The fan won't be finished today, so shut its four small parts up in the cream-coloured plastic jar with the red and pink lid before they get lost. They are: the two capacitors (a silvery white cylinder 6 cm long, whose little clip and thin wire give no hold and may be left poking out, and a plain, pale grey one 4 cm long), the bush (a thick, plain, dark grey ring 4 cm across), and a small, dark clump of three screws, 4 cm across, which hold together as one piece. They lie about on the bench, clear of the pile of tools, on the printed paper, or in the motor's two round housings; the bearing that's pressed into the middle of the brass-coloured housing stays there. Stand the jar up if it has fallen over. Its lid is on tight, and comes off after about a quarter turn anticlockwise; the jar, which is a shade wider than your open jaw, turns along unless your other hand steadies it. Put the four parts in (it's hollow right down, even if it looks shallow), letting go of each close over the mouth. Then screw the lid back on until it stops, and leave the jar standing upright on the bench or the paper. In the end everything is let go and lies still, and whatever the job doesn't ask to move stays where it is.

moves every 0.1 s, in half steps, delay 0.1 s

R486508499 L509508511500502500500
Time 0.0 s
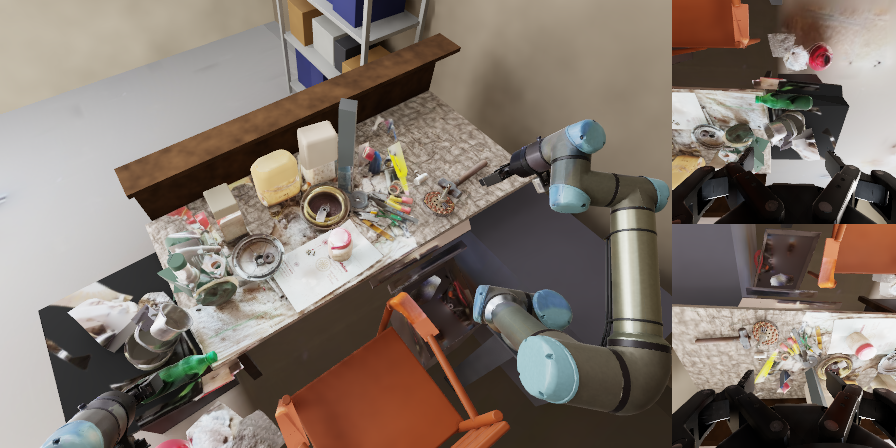C557 R612711434471588538418498443088 L393708285472588539417498444088

R473514499497500497500 L518514521503504500500
R438536498493500495500 L541534549506508500500
R411550497491500492500 L558546569508512501500
R383566494488500492500 L577564592510516502500
R373572495487500490500 L584568599513516502500
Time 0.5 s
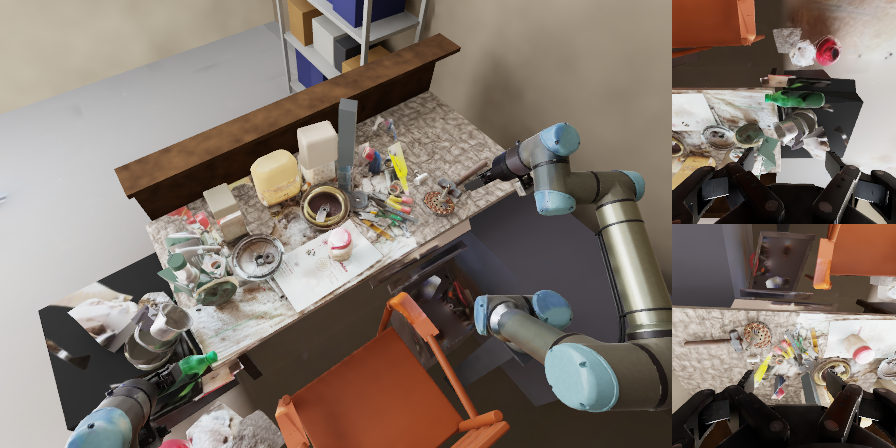C557 R600718433474590535418498443088 L401715295474586543414499449088

R367576494487500490500 L588572604513516502500
R366576493487500490500 L588570604513518502500
R367572494489500491500 L588572604511518501500
R367572494488502492500 L588572604511518501500
R367572494489502491500 L588574604511518501500
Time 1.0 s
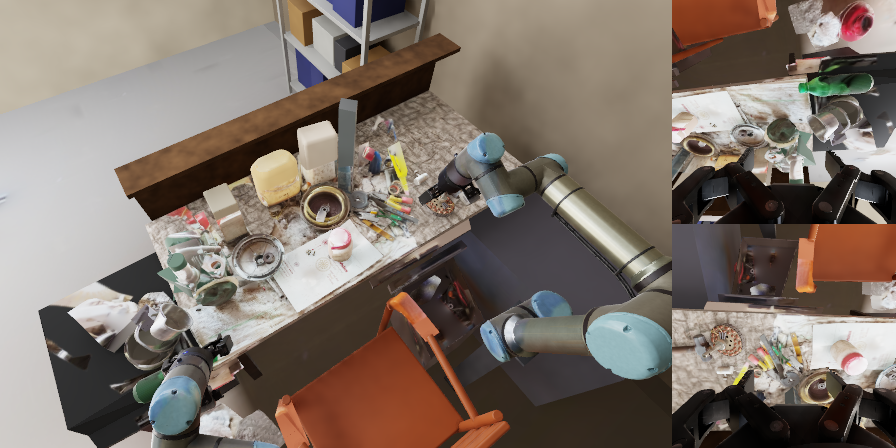C557 R570735432481595525418499443088 L420731318479581555408502461088

R367572494487500490500 L588574604511518504500
R366572496488500489500 L588574604511518504500
R366574496487500490500 L588572604510516502500
R367574494487500490500 L586572602511518501500
R367574494487500490500 L588574601511518501500
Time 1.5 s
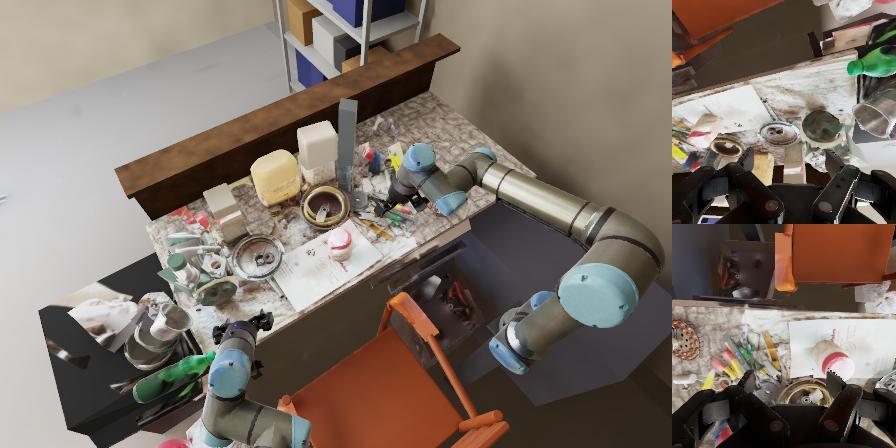C557 R540751430488598515418499443088 L440747342486575564403504475088

R367574494487500490500 L589576603513518502500
R367576494488502489500 L589574603510518502500
R376574495487500490500 L588572604513518502500
R380574494488500492500 L588572604513518502500
R418570496489500493500 L588574604513518502500
